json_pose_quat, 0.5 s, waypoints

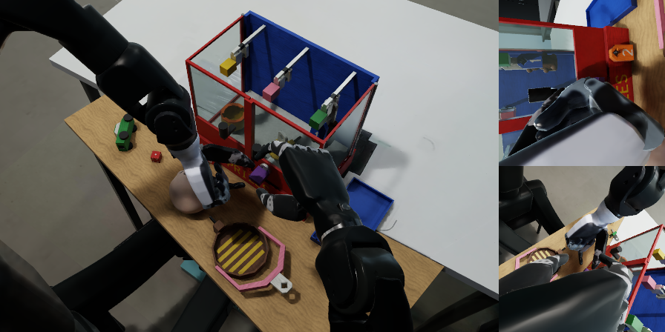R 406 -133 291, -24 72 -66, 63 63 45, 42, tips -22 100 166, -25 162 181, -27 98 112, -47 103 114, -63 103 107. L 459 -51 142, 88 -26 -40, -40 6 -91, 46, tips 48 103 159, 50 171 163, 42 111 102, 62 113 95, 78 117 89. Camera 156 -340 821, 40 37 -84, 68 -74 0
{"right": {"position": [0.406, -0.133, 0.291], "rotation": [0.241, -0.271, -0.869, -0.336], "gripper": 0.042, "thumb": [-0.022, 0.100, 0.166], "index": [-0.025, 0.162, 0.181], "middle": [-0.027, 0.098, 0.112], "ring": [-0.047, 0.103, 0.114], "little": [-0.063, 0.103, 0.107]}, "left": {"position": [0.459, -0.051, 0.142], "rotation": [0.313, -0.519, 0.657, -0.449], "gripper": 0.046, "thumb": [0.048, 0.103, 0.159], "index": [0.050, 0.171, 0.163], "middle": [0.042, 0.111, 0.102], "ring": [0.062, 0.113, 0.095], "little": [0.078, 0.117, 0.089]}}

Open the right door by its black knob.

{"right": {"position": [0.422, -0.123, 0.262], "rotation": [0.247, -0.323, -0.806, -0.430], "gripper": 0.038, "thumb": [-0.022, 0.101, 0.166]}, "left": {"position": [0.443, -0.037, 0.136], "rotation": [0.175, -0.653, 0.589, -0.444], "gripper": 0.053, "thumb": [0.048, 0.104, 0.159]}}
